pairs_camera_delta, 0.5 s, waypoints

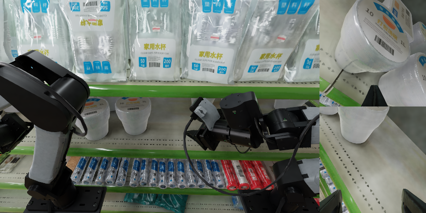R 108 62 538, -57 -2 82, 58 -71 39, 62. L -421 62 553, 2 -16 99, 70 -70 -12, 0. Camera 512, 0 -82 -57

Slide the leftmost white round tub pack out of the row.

R: position x=-202 y=+12 z=+20 rotation rx=+14.8 ry=-8.7 rz=-15.2 grip=+1 | L: position x=-99 y=-24 z=+73 rotation rx=+12.7 ry=+11.9 rz=-12.5
